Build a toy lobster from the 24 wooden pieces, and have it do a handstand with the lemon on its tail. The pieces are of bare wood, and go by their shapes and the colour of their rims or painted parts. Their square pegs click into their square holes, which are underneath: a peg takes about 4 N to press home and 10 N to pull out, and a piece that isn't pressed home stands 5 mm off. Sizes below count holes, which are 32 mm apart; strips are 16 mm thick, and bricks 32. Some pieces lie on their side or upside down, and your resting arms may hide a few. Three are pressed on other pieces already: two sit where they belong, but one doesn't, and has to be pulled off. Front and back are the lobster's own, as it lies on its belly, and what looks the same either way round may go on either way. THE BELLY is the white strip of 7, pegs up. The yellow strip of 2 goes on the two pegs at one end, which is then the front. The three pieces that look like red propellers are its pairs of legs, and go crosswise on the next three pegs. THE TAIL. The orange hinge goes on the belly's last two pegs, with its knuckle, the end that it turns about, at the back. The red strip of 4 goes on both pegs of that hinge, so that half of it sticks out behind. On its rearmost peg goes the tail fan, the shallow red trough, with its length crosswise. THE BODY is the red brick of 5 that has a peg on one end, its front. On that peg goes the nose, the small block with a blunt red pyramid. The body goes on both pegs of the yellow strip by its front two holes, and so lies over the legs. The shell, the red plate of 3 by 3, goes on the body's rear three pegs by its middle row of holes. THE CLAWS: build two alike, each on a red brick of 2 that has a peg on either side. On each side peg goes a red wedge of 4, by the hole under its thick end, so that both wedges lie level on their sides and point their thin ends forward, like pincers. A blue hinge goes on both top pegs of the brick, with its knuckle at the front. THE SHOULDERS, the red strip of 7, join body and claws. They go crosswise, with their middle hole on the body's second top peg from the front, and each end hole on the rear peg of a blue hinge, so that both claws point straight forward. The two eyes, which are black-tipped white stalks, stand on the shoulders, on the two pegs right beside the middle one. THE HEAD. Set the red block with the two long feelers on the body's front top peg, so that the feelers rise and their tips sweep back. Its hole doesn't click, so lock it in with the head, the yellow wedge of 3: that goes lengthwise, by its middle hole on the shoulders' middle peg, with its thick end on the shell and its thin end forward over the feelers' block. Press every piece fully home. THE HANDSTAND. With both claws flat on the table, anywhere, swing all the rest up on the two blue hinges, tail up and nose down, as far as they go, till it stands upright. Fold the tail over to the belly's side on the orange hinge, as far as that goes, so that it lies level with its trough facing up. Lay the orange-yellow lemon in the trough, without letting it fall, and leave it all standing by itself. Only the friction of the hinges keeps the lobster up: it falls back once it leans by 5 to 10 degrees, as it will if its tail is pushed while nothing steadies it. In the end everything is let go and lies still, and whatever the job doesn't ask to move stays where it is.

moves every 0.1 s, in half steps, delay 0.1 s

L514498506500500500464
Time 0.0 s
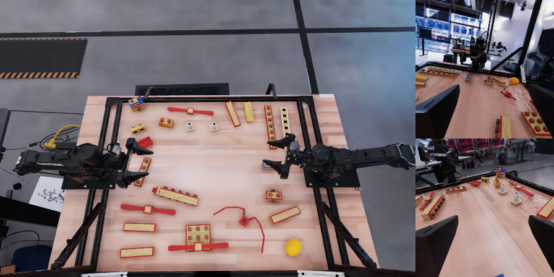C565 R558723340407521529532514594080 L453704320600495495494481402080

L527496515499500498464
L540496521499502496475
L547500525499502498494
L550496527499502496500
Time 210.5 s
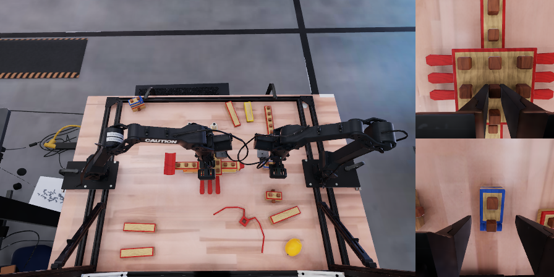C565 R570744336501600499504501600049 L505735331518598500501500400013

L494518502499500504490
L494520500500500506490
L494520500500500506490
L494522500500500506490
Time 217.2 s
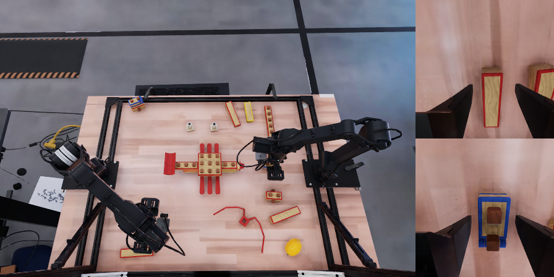C565 R569752336499600499504501600049 L451741271500600500495500400049

R498510499
R498510499
R500510500
R501510502
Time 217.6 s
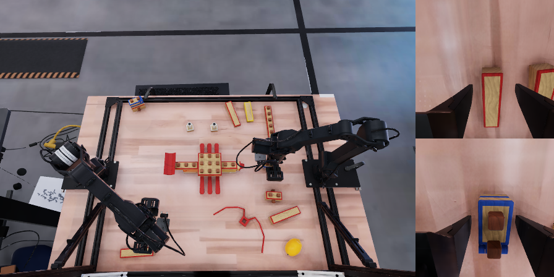C565 R569754336499600499504501600049 L451741271500600500495500400049

R502510499
R502508499
hold
hold
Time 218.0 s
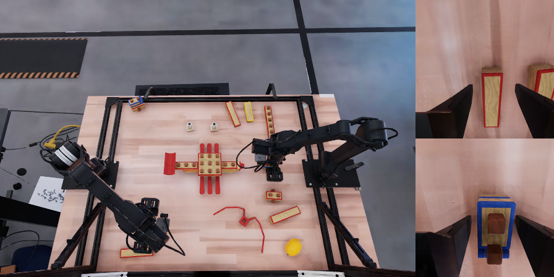C565 R569755336499600499504501600049 L451741271500600500495500400049

R500500500500500500460
R500500500500500500460
R500500500500500500463
R500500500500500500470
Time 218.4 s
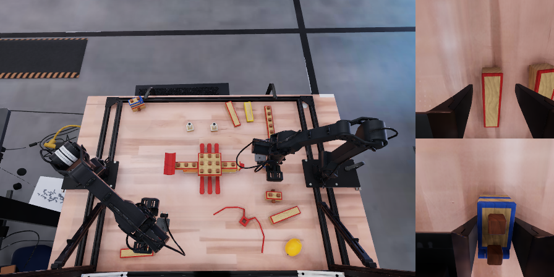C565 R569755336499600499504501600031 L451741271500600500495500400049

R500500500500500500470
R500500500500500500470
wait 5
R499474498
R500448494
R500440471
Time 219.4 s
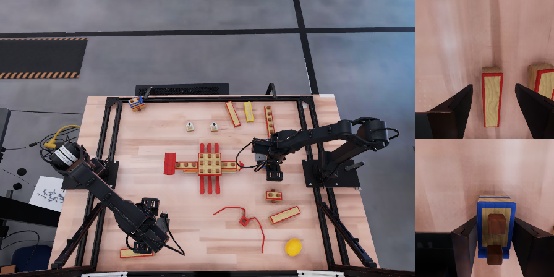C565 R569752336499600499504501600031 L451741271500600500495500400049

R501446449
R500466452
R500482466
R500492473
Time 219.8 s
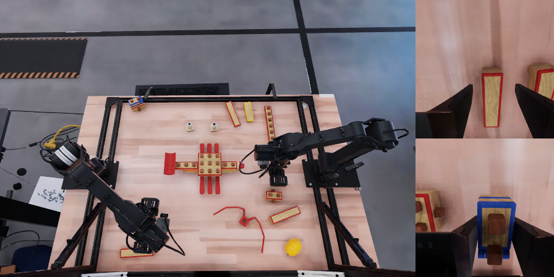C565 R569743327500600499504501600031 L451741271500600500495500400049

R500490471500500500490
R500490471
R498490473
R500492473498502501490
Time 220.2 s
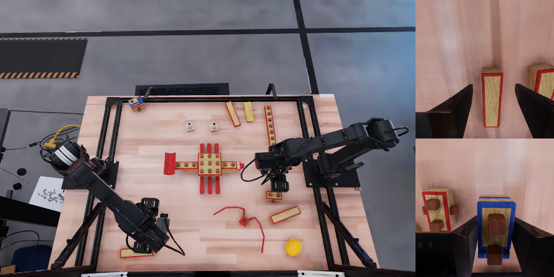C565 R569742322500600499504501600031 L451741271500600500495500400049

R500492473
R500494481
R499494482
R499494477
